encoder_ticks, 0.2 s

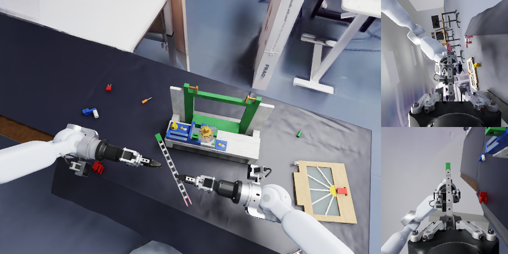R joints -2 38 -67 96 124 -33 -45, 361 47 181, -7 100 2, 12 2 -99, 12. L joints 4 -17 64 -93 64 -38 -58, 376 119 187, 7 -100 -2, 12 3 -99, 28. Camera 198 -45 898, 42 14 -90, 31 -95 0
2027,2480,1291,3138,3462,1668,1536,12,2093,1853,2778,987,2778,1617,1386,28

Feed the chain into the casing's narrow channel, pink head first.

2029,2479,1292,3139,3463,1670,1536,0,2086,1853,2787,987,2777,1619,1385,26
